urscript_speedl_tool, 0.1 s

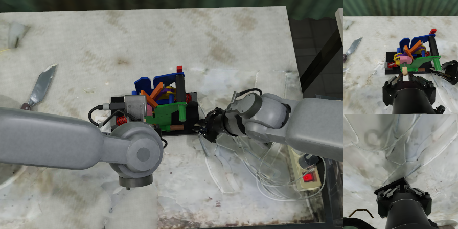R 67 973 329, -46 86 22, -45 0 -90, 13. L -72 853 287, -3 90 44, 100 0 5, 16. Camera 996, 0 94 35, 100 0 0

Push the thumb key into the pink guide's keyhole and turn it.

speedl(in_tool([0.000, 0.000, 0.000, 0.00, 0.00, 0.00]), a=5) # right
rq_move(219) # right
speedl(in_tool([0.005, 0.001, 0.002, 0.00, 0.00, 0.00]), a=5) # left
rq_move(255) # left
